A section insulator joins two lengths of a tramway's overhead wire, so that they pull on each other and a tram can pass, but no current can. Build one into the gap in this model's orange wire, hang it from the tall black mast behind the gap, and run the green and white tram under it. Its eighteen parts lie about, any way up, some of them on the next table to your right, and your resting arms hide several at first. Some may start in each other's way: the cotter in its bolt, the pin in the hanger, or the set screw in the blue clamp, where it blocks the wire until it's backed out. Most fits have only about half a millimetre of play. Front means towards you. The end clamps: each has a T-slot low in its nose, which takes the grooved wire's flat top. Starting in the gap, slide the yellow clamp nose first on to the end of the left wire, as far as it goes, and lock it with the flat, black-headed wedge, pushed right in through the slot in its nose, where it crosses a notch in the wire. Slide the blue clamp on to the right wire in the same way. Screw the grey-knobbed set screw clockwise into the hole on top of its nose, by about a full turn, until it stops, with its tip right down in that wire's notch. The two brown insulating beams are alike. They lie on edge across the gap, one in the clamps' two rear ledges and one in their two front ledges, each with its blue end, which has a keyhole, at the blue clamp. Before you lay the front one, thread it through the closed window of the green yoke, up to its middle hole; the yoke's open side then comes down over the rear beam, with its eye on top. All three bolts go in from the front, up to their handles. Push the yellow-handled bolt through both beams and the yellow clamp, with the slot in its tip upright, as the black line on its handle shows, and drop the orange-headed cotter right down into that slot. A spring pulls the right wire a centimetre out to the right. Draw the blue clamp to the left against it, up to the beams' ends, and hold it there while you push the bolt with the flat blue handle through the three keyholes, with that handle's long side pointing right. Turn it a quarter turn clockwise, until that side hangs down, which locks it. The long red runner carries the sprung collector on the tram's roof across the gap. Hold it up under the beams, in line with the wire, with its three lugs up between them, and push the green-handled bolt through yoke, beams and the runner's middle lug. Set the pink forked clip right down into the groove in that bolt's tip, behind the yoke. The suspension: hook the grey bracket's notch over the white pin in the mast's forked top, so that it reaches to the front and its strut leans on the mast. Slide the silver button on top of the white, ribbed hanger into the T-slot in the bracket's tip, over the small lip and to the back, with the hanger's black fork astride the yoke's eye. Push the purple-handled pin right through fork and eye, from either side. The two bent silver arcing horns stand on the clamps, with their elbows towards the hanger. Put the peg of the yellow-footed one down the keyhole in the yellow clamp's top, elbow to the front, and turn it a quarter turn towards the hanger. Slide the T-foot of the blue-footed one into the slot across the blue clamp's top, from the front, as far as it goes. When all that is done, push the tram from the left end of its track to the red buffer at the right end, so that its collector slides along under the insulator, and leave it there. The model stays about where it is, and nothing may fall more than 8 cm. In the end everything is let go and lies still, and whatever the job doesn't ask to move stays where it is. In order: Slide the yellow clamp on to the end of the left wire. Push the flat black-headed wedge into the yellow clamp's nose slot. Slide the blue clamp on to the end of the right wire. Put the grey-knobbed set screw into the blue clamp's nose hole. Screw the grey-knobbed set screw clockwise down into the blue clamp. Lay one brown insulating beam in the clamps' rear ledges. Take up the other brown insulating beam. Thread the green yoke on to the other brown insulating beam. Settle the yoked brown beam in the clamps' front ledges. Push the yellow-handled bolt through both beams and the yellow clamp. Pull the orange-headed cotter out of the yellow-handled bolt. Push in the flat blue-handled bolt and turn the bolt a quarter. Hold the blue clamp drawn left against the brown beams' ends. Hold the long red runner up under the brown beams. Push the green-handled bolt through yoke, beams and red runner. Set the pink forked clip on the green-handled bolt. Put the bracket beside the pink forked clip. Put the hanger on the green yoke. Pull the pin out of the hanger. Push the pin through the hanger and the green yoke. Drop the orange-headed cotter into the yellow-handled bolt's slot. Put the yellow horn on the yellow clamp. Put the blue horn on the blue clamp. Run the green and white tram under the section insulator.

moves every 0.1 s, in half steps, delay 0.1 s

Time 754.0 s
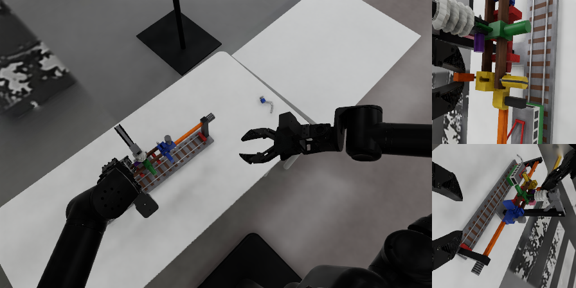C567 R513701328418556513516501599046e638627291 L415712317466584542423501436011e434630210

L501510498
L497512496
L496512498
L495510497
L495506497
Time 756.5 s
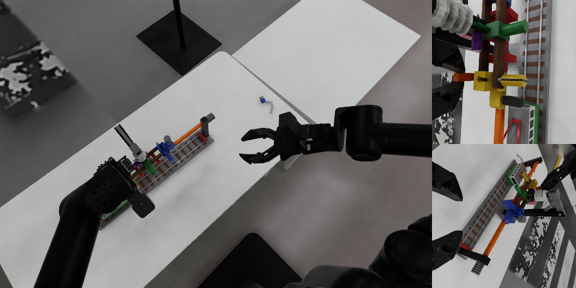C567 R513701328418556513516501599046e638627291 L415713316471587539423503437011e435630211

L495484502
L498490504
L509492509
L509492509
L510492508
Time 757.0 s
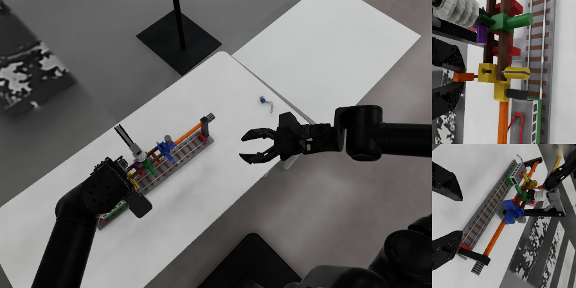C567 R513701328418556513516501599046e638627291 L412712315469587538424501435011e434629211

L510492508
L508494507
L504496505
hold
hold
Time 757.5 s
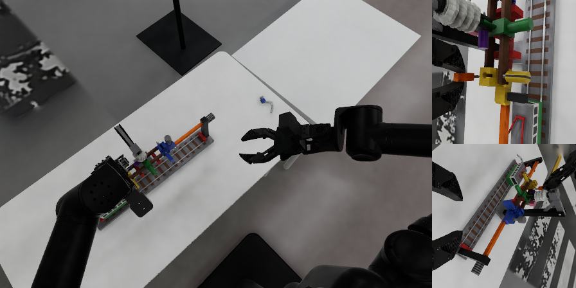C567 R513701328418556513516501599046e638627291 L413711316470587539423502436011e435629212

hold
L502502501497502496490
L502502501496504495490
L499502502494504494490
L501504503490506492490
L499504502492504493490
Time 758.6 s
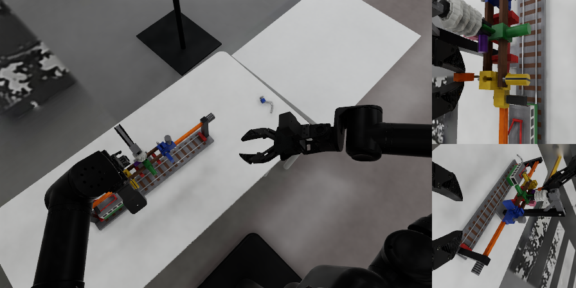C567 R513701328418556513516501599046e638627291 L414711317478591535420504440011e440628218

L501504498
hold
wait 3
L501502498499500502490
L501502498498498504490
L501502498
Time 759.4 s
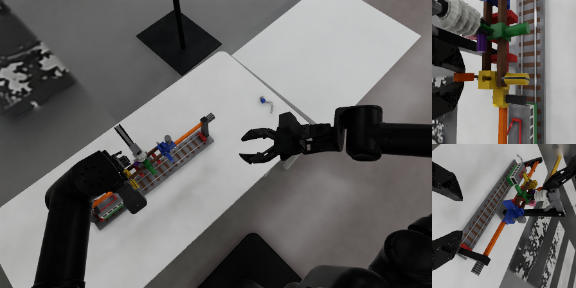C567 R513701328418556513516501599046e638627291 L414711317477591535420503440011e440628218

L501504498500498504490
hold
hold
hold
hold
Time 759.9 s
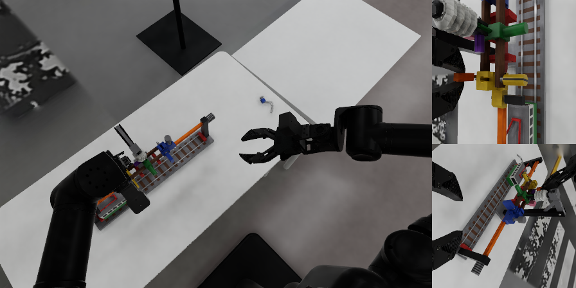C567 R513701328418556513516501599046e638627291 L415712317475591534420501439011e440629218

hold
hold
hold
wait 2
L500500500499500502490
L500502500
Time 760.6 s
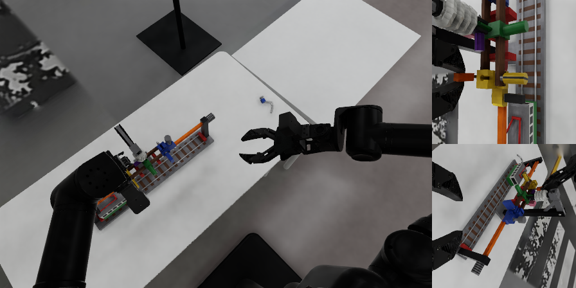C567 R513701328418556513516501599046e638627291 L414712316474591534421500439011e440629218

L502502501500500504490
hold
hold
hold
hold
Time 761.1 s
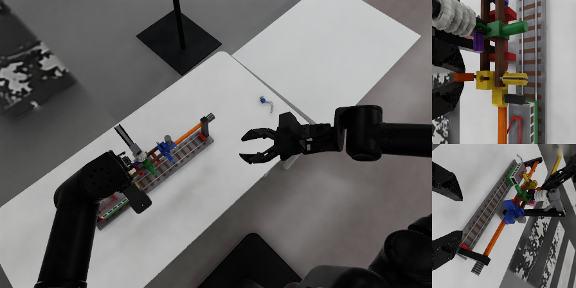C567 R513701328418556513516501599046e638627291 L415712317473590534421499439011e440629218

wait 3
L497500501
L497502501498500504490
L497504501
L504506502
L500508500
L500510500
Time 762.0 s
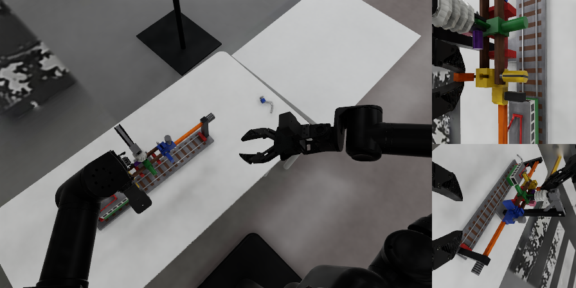C567 R513701328418556513516501599046e638627291 L414713316471590533421497439011e440629218

L502508501
L500508500
L500506500
L500504500
hold
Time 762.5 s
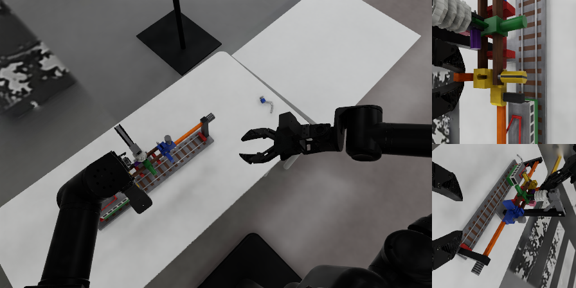C567 R513701328418556513516501599046e638627291 L414714317471590533421497439011e440630218

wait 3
L501502498
L504504497499502502490
L504510497
L504514497
L504514497
L505516496
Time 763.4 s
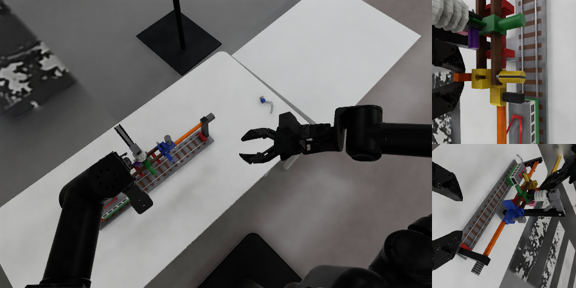C567 R513701328418556513516501599046e638627291 L414715317470589533421496439011e441630218

L505518496
L506520494
L505514496e496516495
L505512496e497514496
L506508497
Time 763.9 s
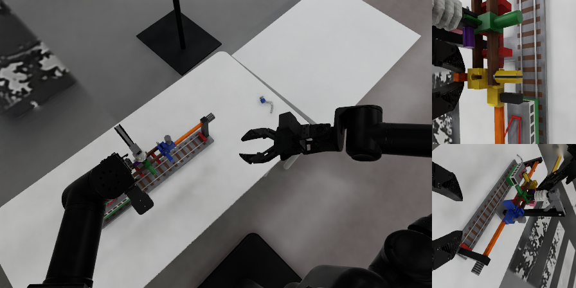C567 R513701328418556513516501599046e638627291 L414717317470589533420496440011e440632218

L505508496
L505508496
L506508494
L505508496
L505508496
L505508496
L505508496
L505508496
L505508496
L505508496
L505508496
L502504496
L500500500500500500490
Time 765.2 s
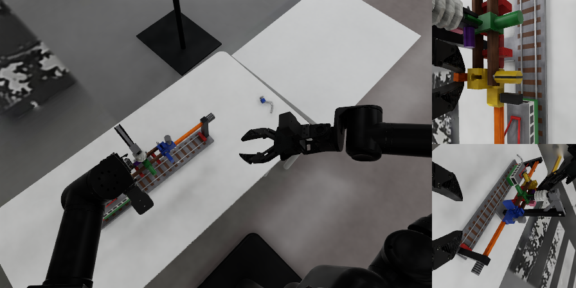C567 R513701328418556513516501599046e638627291 L414717317470589534421496439011e440632218

L500500500500500500514
L500502500500500500511
L500502500500500500509
L499496502
L498494504
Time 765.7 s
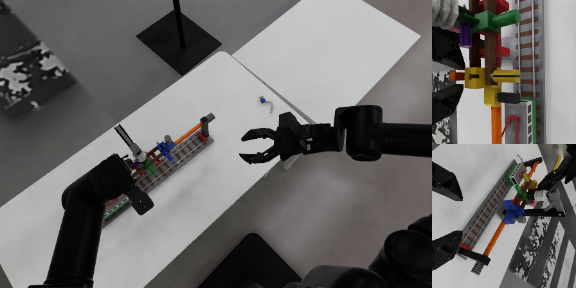C567 R513701328418556513516501599046e638627291 L414718316470590533421496439020e440633218

L498494504
L498494504
L501488498
L505480496
L509468491
L514460492
L511464492
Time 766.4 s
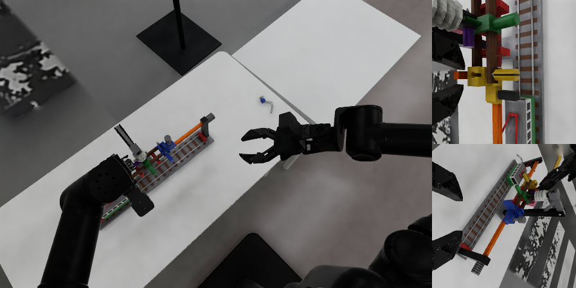C567 R513701328418556513516501599046e638627291 L415714314470590533421496439021e438631216

L510472494
L506484497
L502492501
L501496503
hold
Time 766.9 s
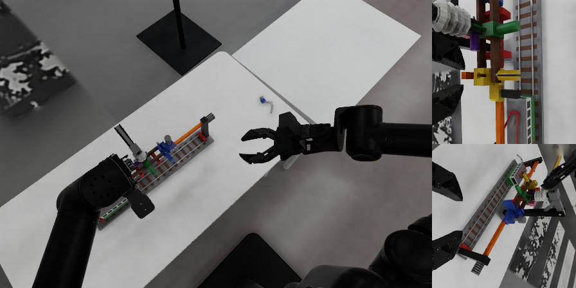C567 R513701328418556513516501599046e638627291 L416710313470590533420496439021e436628212

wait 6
L503498486500498500500
L506496473500496500500
L509496450503492499500
L513498434503490499500
L515502447
L515508447501494498500
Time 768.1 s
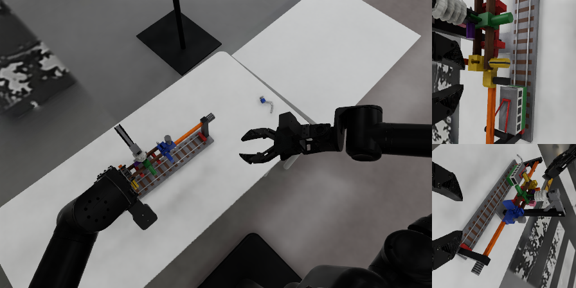C567 R513701328418556513516501599046e638627291 L417708303467589532425496434021e429628202

L506510435502488496500
L504514422502488496500
L508512452501494498500
L501516453501492498500
L489522441503486499500
